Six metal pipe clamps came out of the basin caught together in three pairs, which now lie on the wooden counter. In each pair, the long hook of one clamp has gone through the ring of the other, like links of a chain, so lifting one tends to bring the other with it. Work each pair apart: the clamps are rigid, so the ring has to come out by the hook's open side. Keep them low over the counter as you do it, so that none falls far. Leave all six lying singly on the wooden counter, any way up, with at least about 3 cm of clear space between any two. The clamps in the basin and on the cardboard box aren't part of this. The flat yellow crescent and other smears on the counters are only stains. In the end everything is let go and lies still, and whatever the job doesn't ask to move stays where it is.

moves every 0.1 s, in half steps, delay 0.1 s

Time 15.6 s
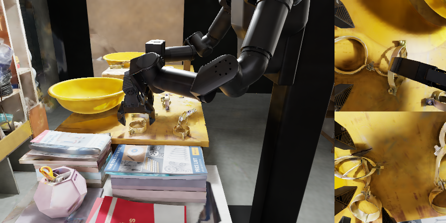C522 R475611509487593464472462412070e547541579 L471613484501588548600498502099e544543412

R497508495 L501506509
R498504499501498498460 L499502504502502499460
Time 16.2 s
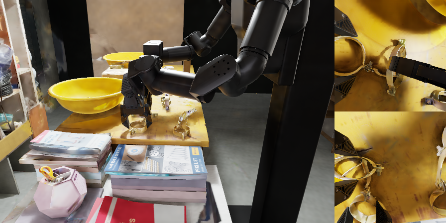C522 R475612508488593464473463411047e545540578 L471614485503587550600496501074e543543413

R502500501500500500460 L501500502500500500460
hold
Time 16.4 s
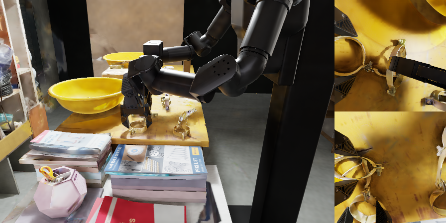C522 R475612508488593464473463411047e545540578 L471614485503587549600496501074e543543413

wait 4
R498490501503498503490 L498496499500504500490
R496478505508496507490 L496492499499506502490
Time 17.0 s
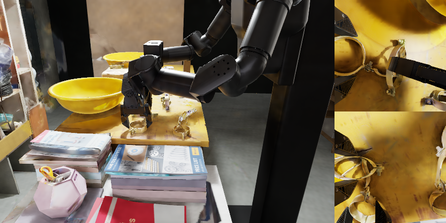C522 R475612508488593465474463411047e545540578 L471614485503587550600496500074e543543413

R492466506514494510490 L492486498497512503490
R491462510515494513490 L490484497497516503490
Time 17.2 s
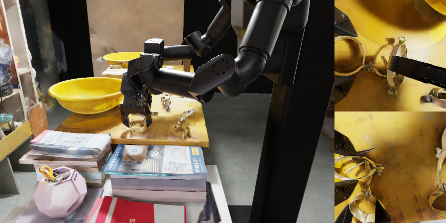C522 R475610509486594468476466409047e545540579 L471613486504587549600497497074e542542413

R496470513516496509490 L486488492497518503490
R502484520519500506490 L488494486497518503490
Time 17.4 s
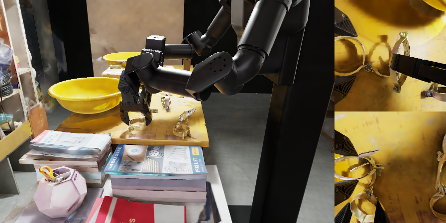C522 R474606510483595473479470407047e545540579 L471612486507587548599498490074e540541413

R509504526519506500490 L484496483499520504490
R517520528517510493490 L482496482501522504490
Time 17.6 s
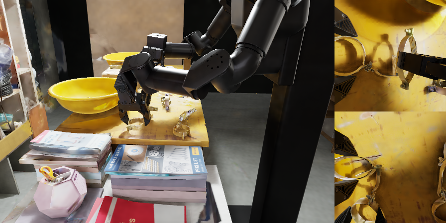C522 R475605513481597482477478405047e545540579 L470611485510587547598499480074e538539413

R513518519510506495490 L486498485499512502490
R512516514508504494490 L490500486500510500490
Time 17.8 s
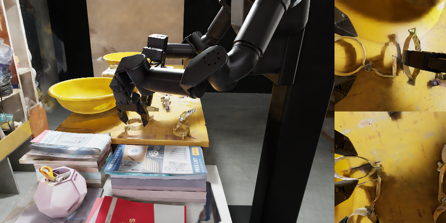C522 R476607515483598486475482405047e546541579 L469611484512587547597500475074e536538414

R513520519511506493490 L494502492504514501490
R514520517510506495490 L490502491502512501490
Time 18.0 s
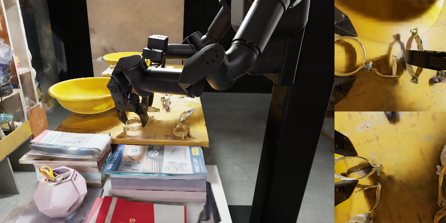C522 R477608517485598490473486405047e546541578 L469611483514587547595501470074e535537414

R510516514508506494490 L492500491502510501490
R509514511506504495490 L493498496502508501490
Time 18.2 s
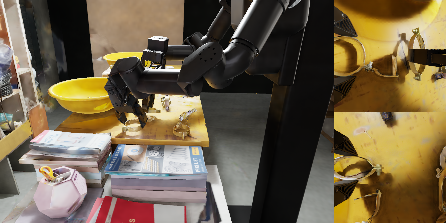C522 R478610519486599493470490405047e546541578 L468612483516587547594501466074e533536415

R506512506503504497490 L496504493501506498490
R508512509504504495490 L497506495501506498490
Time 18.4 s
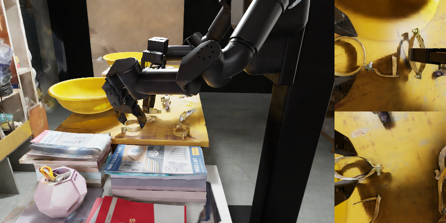C522 R479611519488599495469491405047e546542577 L468612482517586547593501463074e532536415

R510514509504502495490e492492506 L497508495501504496490
R508512507504502495490e491492508 L497508495501504496490
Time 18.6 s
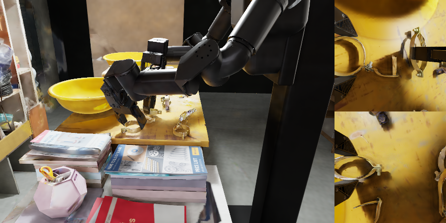C522 R480612520490599496468493406047e546542577 L468613482519586547592501461074e531535416

R501506509 L497504497
R498502506502502499526 L496500499500502500526
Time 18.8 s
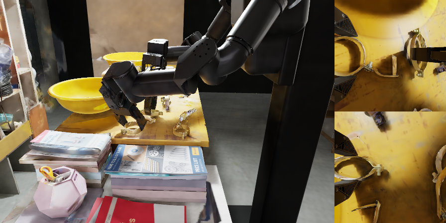C522 R481614521491600497467495406047e546541578 L468614481521586547591500460074e530534418

R497500503500502500526 L498498499500500500526
R498500501500500500523 L497500497501500498523
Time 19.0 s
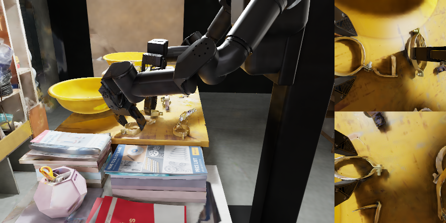C522 R481614521491600498467495406054e546541578 L468614482521586547591500459081e529534418

R498500501500500500510 L499500496501500498510
L497500495
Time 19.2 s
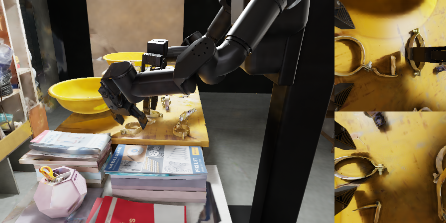C522 R481614521491600498466495406070e546541578 L468614482522586547591500459097e529534418

hold
hold
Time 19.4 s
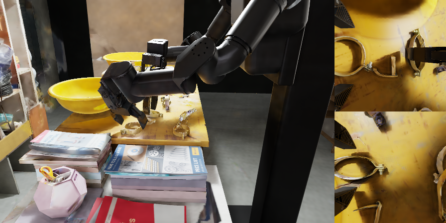C522 R481614521491600498466495406071e545541578 L468613482522586547591500459099e529534418

hold
hold
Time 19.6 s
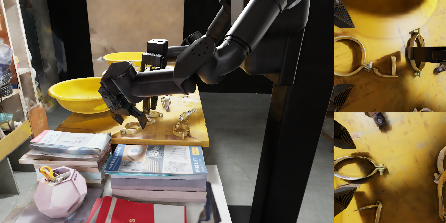C522 R481614521491600498466495406071e545541578 L468614481522586547591499459099e529534418

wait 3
R509490497499498502500 L501488498500500508500
R518480495499496504500 L503474497501502517500
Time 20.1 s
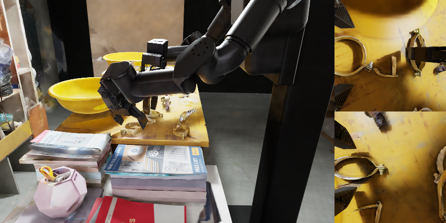C522 R481613521491600498467495406071e546541578 L467613481521586547591500459099e529534417

R542472492493494504500 L524468489500502519500
R559468491488494505500 L545468484501502517500
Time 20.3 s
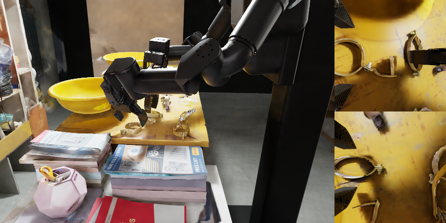C522 R483610520489599496469493405071e548541580 L468609481515587547591507459099e533535413

R554476495491496503500 L545476484500504513500
R556484494487496500506e537494545 L555488483
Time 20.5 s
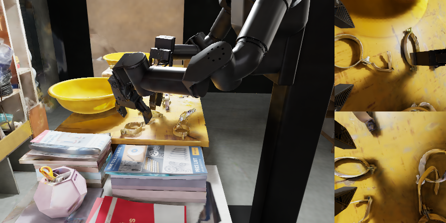C522 R488607519488599492471488405071e552542584 L472606480510587548590512458099e538536406

R561488493484494499506e541488550 L567494485498500499500
R568490496485492500505 L578498484499502496500
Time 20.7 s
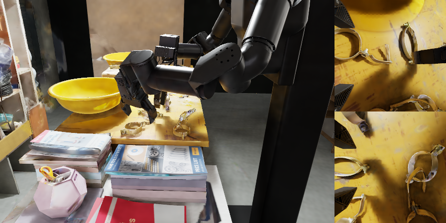C522 R494605518487598486473483405074e556541588 L477604479509588547589513457099e543536402

R545496497492496500500 L549500490
R540496498490498499500 L547502489499500496493
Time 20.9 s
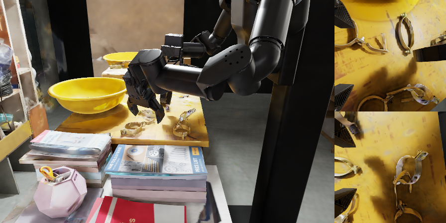C522 R500604517488597481475478406077e560540593 L484604477511588547589512457099e547536398

R550492492484496499500 L562500490499498496493
R562492494484494499500 L576502485498500493495
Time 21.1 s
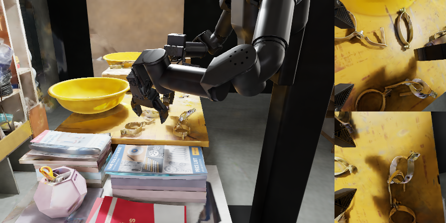C522 R505603516488596474477472407077e565539596 L490603476512588547590511457094e551536395

R540496498492498500500 L549504490
R540496498492498500500 L547502489499500496500
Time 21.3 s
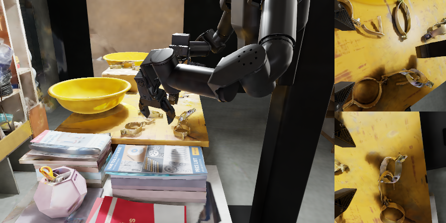C522 R509603516488595471478469407077e568539598 L495604475514588546590509457092e554535393

R544492493485496500500 L557500490500498494500
R549496498488496498500 L562504490498500493500
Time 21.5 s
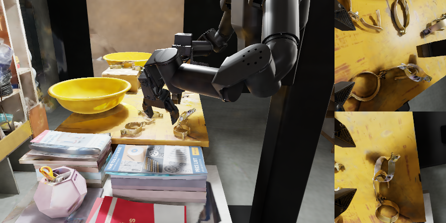C522 R514601515489593465480463409077e572537601 L501603474515587546590507457092e557534390

R540496498492496498500 L551504490
R535496496492496498500 L540502493499500496500
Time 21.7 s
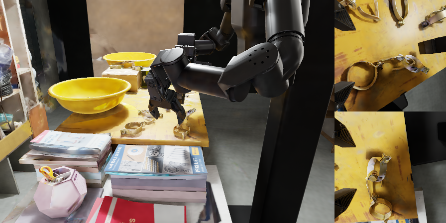C522 R517601514490592463480461410077e574536603 L505604473517587546590505457092e559534389

R526496497494498500500 L531502493
R521498500496500501500 L525500495
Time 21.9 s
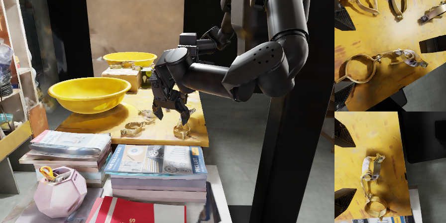C522 R520601514490591460482459411077e576535604 L508604473518587545590504457092e561533387

R517498499496500499500 L522500496
R515500500496500499500 L520502498501498498500
